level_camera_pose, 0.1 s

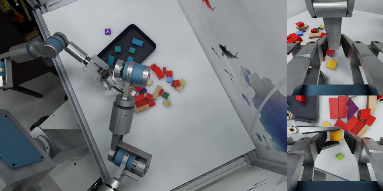R -79 996 185, -1 100 -1, 82 0 -57, 42. L -86 997 187, 71 50 -50, -57 0 -82, 27. Camera 1096, 0 99 16, 100 0 0
R480749296499600499582500443042 L478749297571550450443500418027

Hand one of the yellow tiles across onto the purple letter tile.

R480748296499600499582500443044 L479749297571550450443500418000
